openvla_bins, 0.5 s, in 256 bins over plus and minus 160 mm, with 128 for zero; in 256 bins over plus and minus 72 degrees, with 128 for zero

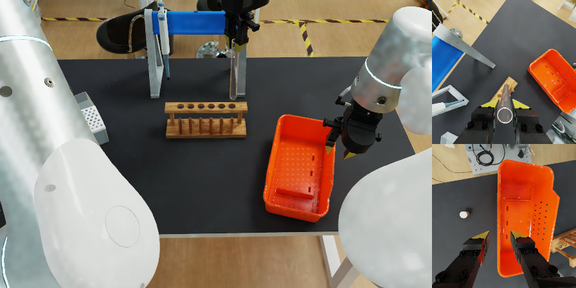R 306 19 937, -13 60 79, -96 -27 5, 40. L 49 -246 933, 0 63 77, 60 62 -51, 19. Camera 854, 0 -64 -77

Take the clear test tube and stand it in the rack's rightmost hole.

124 153 154 128 128 128 119 127 148 151 128 128 128 50
